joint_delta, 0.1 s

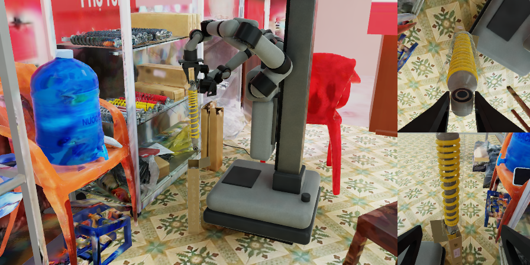R joints -96 64 -107 -119 70 -23 -39, 300 21 616, -2 97 -26, 100 2 0, 84. L joints -131 60 -89 -117 40 76 -85, 277 166 710, -5 0 -100, -86 -51 4, 26. Camera -362 1679 1071, 35 -87 -34, -93 -37 0

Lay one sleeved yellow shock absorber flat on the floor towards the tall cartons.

L499443541531518531501474
